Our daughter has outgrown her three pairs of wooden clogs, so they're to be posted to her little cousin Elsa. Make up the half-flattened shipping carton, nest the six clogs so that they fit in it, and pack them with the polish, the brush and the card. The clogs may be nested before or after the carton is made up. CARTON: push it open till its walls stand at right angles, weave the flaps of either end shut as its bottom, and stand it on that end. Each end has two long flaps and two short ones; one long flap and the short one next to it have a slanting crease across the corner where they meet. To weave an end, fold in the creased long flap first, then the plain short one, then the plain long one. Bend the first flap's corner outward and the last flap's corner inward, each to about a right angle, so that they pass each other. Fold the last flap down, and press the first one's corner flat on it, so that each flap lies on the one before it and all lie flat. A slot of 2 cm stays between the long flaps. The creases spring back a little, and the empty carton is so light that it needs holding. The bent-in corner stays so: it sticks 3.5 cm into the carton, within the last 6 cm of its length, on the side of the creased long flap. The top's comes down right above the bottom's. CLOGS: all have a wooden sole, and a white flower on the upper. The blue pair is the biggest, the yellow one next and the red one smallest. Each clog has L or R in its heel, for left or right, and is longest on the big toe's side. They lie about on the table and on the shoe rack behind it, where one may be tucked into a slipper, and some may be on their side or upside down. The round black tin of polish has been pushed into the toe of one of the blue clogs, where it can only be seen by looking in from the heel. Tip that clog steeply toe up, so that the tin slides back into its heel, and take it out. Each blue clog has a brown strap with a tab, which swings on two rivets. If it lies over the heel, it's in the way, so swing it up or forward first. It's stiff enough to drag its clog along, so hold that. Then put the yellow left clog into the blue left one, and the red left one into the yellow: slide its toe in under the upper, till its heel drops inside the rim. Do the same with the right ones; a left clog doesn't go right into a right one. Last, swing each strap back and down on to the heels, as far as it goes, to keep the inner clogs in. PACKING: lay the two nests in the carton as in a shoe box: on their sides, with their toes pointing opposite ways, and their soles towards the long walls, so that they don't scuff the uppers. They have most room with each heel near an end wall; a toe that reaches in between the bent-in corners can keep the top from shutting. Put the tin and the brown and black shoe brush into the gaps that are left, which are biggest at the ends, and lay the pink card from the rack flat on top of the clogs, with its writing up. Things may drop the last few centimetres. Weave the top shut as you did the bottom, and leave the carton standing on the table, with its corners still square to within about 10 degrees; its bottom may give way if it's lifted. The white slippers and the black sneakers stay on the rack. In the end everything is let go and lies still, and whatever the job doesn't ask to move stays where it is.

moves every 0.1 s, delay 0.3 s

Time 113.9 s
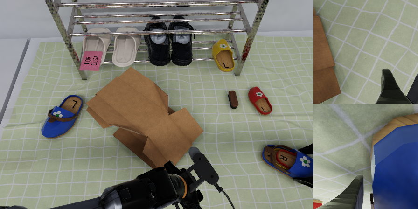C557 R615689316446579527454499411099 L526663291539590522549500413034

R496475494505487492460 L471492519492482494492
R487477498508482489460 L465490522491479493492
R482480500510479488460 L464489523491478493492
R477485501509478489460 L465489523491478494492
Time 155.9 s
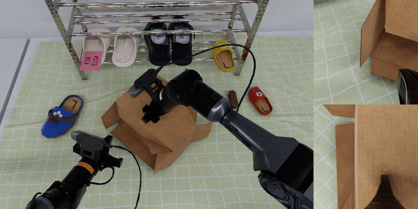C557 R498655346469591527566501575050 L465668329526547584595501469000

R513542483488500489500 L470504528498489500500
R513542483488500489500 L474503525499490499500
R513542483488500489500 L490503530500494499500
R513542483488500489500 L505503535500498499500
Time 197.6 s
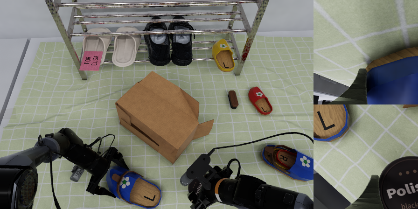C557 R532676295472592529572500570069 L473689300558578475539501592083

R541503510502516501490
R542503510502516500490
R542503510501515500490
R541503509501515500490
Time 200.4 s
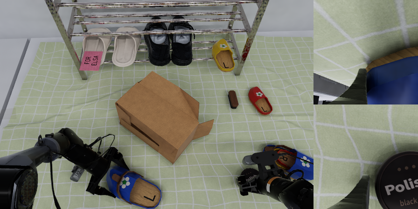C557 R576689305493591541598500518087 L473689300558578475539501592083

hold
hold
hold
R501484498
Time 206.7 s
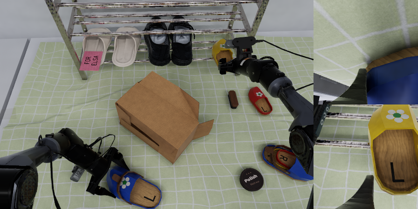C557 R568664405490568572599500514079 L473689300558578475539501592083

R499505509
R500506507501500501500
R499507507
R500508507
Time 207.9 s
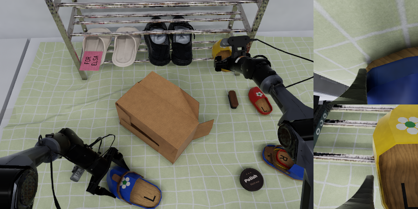C557 R566669412487567573599502515079 L473689300558578475539501592083

R501500501500500500460
R500500501500500500460
R500500500500500500460
hold
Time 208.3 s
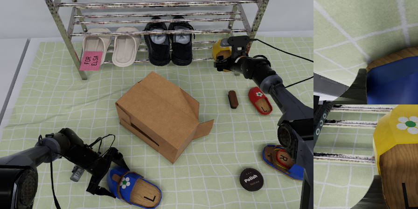C557 R566669412487567573599502515064 L473689300558578475539501592083

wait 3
R501493490
R501486480
R501475463
R500464452
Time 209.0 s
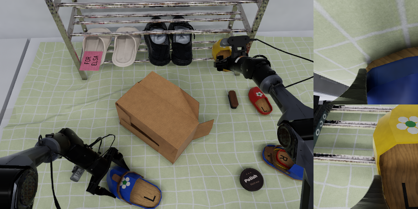C557 R566669412487567573599502515064 L473689300558578475539501592083

R499454446
R498450445504500500490
R497456451504499500490
R493464457504498500490
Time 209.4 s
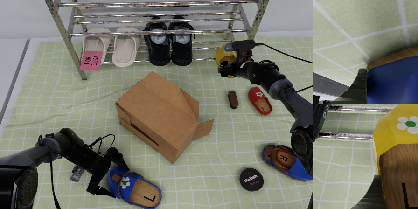C557 R568664400488569571599503514064 L473689300558578475539501592083

R492471460503497500490
R492481472502497500490
R487483472503495501490
R481485468504493501490
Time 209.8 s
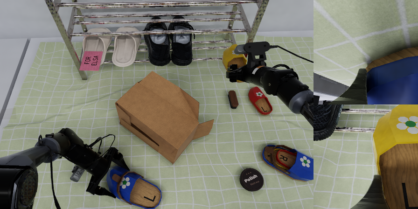C557 R569651384488567573599503514064 L473689300558578475539501592083

R476484462505491502490
R480485473505492502490
R479484474506492502490
R477484471506491502490
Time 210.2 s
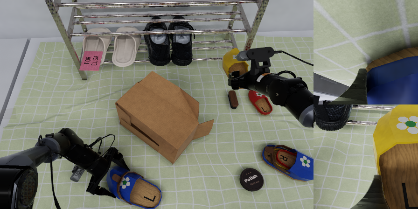C557 R566646374484566573598503519064 L473689300558578475539501592083

R474483465507490502490
R479485473506492502490
R479486473506492502490
R478486470506491502490
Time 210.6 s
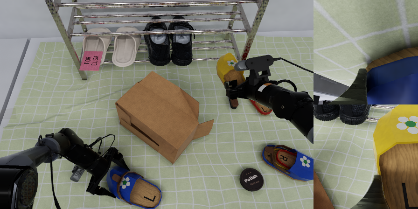C557 R560642364476562574596504528064 L473689300558578475539501592082

R474484464507490503490
R480487473506492502490
R480487473506492502490
R479486470506491502490
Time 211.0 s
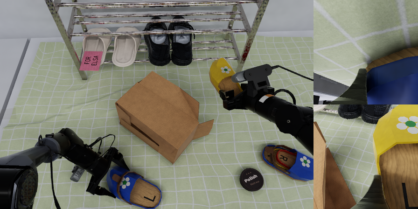C557 R554639354467558574593504537064 L473689300558578475539501592082

R476485464506490503490
R481487472505492503490
R481488472505493502490
R479488469505492502490
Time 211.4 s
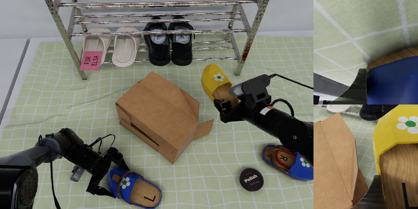C557 R547635344459553574588504547064 L473689300558578475539501592082

R476487464506490503490
R483489473505492502490
R483491472505492502490
R480491468505492502490
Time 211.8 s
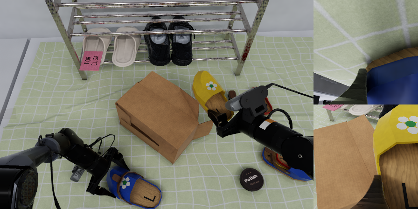C557 R541631334450549572583505555064 L473689300558578475539501592082

R477491462505490502490
R484493472504493501490
R485502473502492499490
R484510470501491498490
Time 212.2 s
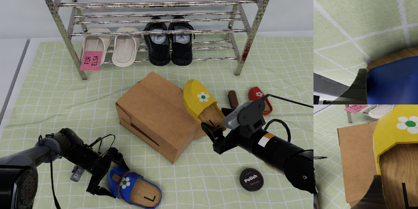C557 R535629324442545568578504563064 L473689300558578475539501592082

R482515464500489496490
R487511473500492497490
R490516477499492496490
R491524476497492494490
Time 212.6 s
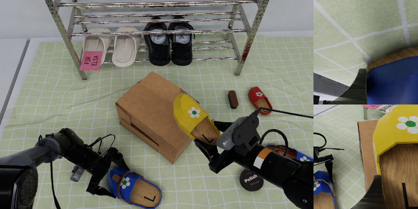C557 R529631314437546563571502570064 L473689300558578475539501592082

R490533472495490493490
R492526478496492494490
R493528479496492493490
R491532477495492492490
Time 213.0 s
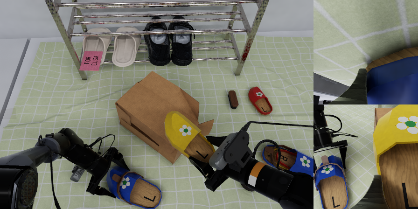C557 R526638305433551555563500577064 L473689300558578475539501592082

R490539473494490491490
R493531479495493493490
R493530479496492493490
R491531477495492493490
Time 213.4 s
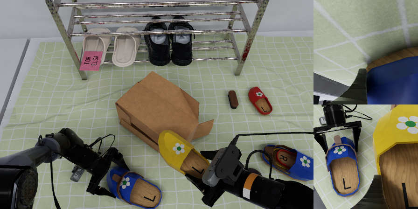C557 R524645299433557547557499582064 L473689300558578475539501592082

R490535475495491492490
R492528480496493494490
R493524482497493495490
R493520484497494496490
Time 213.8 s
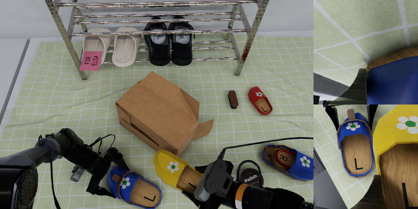C557 R522656292435566538550499587064 L473689300558578475539501592082

R493519485497494496490
R494517486498495497490
R495514488498495497490
R496512490498496498490
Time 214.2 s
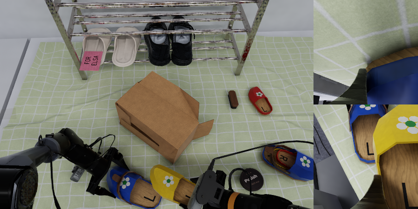C557 R520663286437571531544500590064 L473689300558578475539501592082

R497511491499496498490
R497510491499497499490
R497510492499497498490
R497510492499497498490
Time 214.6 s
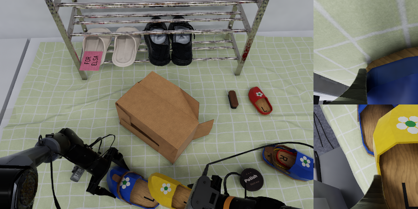C557 R519667284439574527541500591064 L473689300558578475539501592082

R498508494
R498505495
R499503496
R499503496
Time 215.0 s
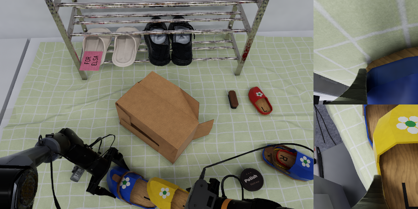C557 R519670282440576525539501592064 L473689300558578475539501592082

R499503497
R500503497
R500502498
hold
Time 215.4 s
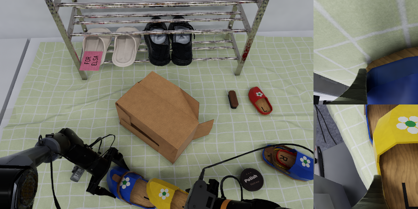C557 R518670281440576524538501592064 L473689300558578475539501592082

hold
hold
hold
R496512501
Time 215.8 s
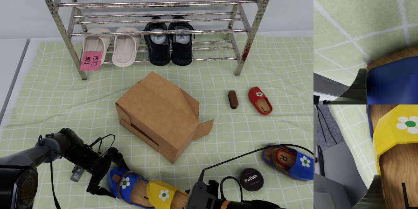C557 R519671281439576524538501593064 L473689300558578475539501592082

R492523502499500498490
R485526505500500499490
R480522508501500501490
R476516510502501503490
R473510512502501504490
R472505514502502504490
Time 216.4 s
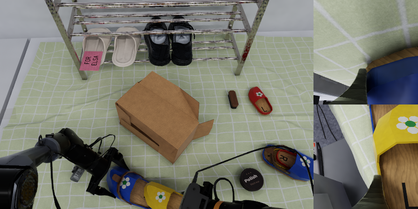C557 R516678281441577523537501593064 L473689300558578475539501592082

R474504513501501503490
R475503513
R476503512500501502490
R478503511
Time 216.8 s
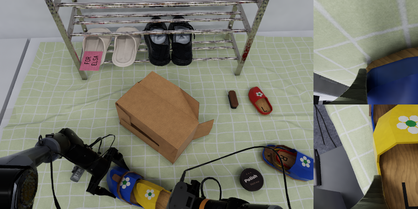C557 R508682284438575524537500593064 L473690300558578475539501592082

R479503511
R481503510
R481503510
R482503509501500500490
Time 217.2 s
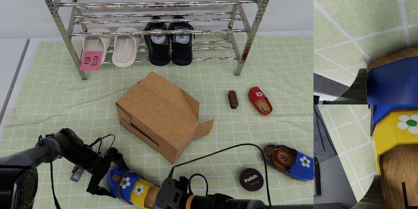C557 R500683287436573525537501593064 L473690300558578475539501592082

R484503508
R487503507
R488503506
R490501506
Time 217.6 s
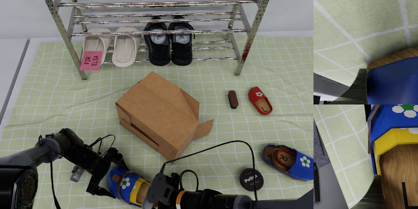C557 R494684290436573525538501593064 L473690300557578474539501592082

R490500505
R491499505500500501490
R491499505
R492499505
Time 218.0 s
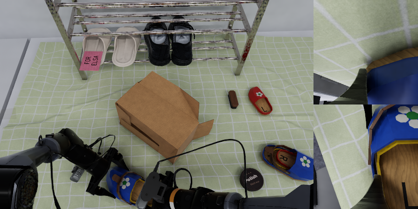C557 R490685291436572525537500593064 L473690300557578474539501592082

R494499504
R497499503
R497499503
R497499503
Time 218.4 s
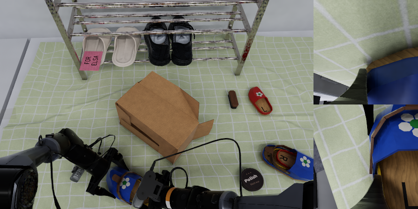C557 R488685292435572525537501593064 L473690300557578474539501592082

R497499503
R497499503
R497499502
R497499502
R497499502
R497498502
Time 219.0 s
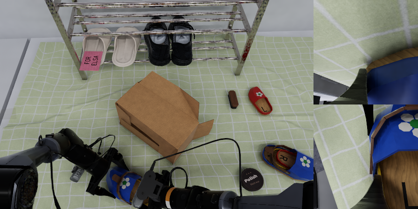C557 R488685292435572525537501593064 L473690300557578474539501592082

R497499502500501500515
R498499503500501500515
R498498503501500500513
R500499502
R502500500
hold
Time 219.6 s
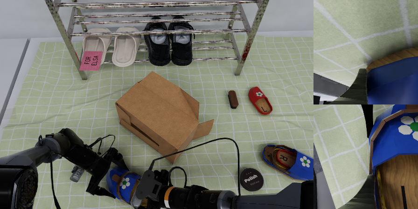C557 R487685293435572525537500593077 L473690300557578474539501592082

hold
R509488496
R517475492
R525468491500501501500
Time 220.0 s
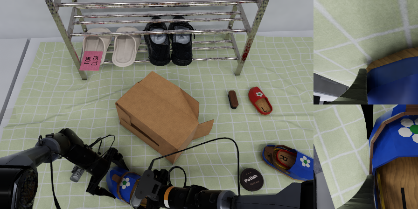C557 R487685293435572526537500593078 L473690300557578474539501592082

R529469490500501503500
R523482493
R515493495500500502500
R510500498
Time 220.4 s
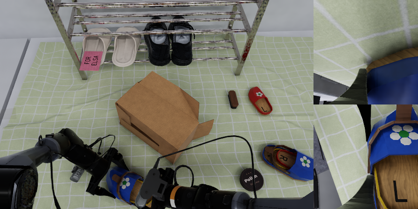C557 R491677291434570526537500593078 L473690300557578474539501592082

R509501500501500501500
R515499502500501497500
R522498503498503493500
R528499502497503489500
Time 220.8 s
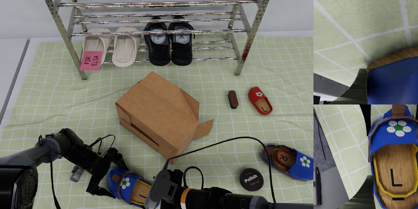C557 R496674289433570526537501593078 L473690300557578474539501592082

R531501502496503487500
R536500504498504490500
R541499505500506495500
R546499506501507498500
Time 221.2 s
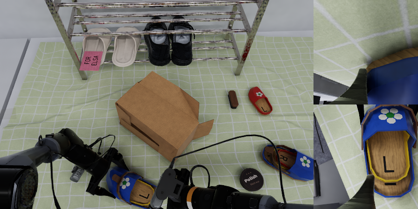C557 R502674290439575525539500592078 L473690300557578474539501592082

R536502503501505498500
R535503508500506498500
R537502512500507498500
R544502515500508498500
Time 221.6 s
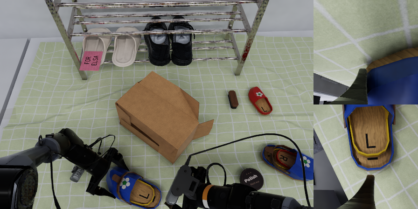C557 R514673291445578529544498590078 L473690300557578474539501592082

R533503510499506499500
R531503513499505499500
R532503519499506499500
R536503524499508499500
